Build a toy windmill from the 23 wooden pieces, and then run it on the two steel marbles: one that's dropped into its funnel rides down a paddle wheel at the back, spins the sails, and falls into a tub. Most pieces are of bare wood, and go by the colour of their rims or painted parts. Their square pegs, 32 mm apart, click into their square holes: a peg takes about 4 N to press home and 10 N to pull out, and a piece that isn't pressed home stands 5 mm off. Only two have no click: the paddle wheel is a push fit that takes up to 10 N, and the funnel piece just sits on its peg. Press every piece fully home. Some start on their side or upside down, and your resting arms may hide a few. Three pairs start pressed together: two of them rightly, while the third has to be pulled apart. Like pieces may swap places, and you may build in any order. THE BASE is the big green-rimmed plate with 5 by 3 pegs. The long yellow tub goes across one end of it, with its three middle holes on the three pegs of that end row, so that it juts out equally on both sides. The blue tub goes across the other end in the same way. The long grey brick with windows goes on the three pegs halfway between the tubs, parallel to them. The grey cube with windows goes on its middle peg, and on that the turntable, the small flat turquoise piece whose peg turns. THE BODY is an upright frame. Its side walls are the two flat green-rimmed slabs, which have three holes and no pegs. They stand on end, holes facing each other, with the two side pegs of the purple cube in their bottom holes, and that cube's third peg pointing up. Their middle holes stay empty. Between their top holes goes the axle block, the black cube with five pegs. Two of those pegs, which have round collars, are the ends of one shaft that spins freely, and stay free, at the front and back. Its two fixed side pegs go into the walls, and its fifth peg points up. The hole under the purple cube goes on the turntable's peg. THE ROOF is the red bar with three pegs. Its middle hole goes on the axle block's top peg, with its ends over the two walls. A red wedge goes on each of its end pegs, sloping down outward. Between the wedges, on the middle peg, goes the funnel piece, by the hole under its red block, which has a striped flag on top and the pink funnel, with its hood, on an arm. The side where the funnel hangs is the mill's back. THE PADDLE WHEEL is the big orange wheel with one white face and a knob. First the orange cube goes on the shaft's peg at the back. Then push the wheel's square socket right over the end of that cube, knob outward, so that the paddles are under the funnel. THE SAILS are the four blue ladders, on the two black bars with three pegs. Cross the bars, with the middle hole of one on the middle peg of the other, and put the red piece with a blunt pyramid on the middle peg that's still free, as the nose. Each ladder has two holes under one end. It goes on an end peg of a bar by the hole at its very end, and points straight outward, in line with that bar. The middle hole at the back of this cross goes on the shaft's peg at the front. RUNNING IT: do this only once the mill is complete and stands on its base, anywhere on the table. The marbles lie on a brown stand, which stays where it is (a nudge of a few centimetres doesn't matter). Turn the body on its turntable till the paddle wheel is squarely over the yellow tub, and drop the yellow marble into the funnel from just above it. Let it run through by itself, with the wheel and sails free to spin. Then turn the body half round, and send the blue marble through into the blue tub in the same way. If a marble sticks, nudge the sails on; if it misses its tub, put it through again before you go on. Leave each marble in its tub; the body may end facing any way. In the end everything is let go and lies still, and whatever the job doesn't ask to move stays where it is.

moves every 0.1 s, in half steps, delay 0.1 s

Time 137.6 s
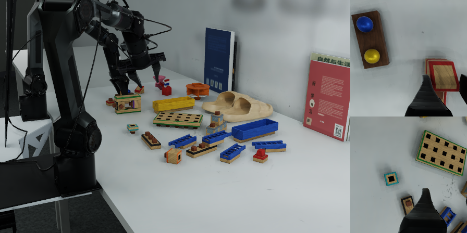C518 R482573549520586547595471512047 L450603648517598511548501412040

R510540447467476490500 L520444563503484499500
R509540451469480491500 L526458578503480499500
R505532462476486495500 L516478557499486502500
R505532462476486495500 L514486558499486502509
